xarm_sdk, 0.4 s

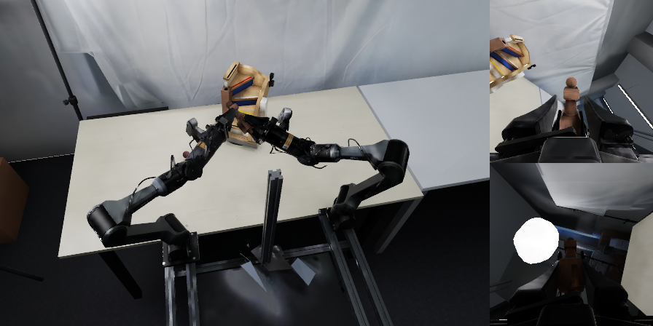R 189 19 404, 46 82 34, 37 17 -91, 36. L 206 66 419, 72 -68 17, -36 -16 92, 44. Camera -560 166 1146, 62 -12 -78, -18 -98 0
right.set_servo_cartesian([189.3, 19.2, 403.9, -69.7, -13.2, -34.3])
right.set_gripper_position(312)
left.set_servo_cartesian([205.6, 66.0, 418.7, 79.8, -20.9, 50.3])
left.set_gripper_position(380)

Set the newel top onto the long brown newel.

right.set_servo_cartesian([189.2, 19.1, 404.0, -69.7, -13.1, -34.3])
right.set_gripper_position(201)
left.set_servo_cartesian([218.7, 61.6, 426.4, 78.3, -20.6, 52.3])
left.set_gripper_position(381)
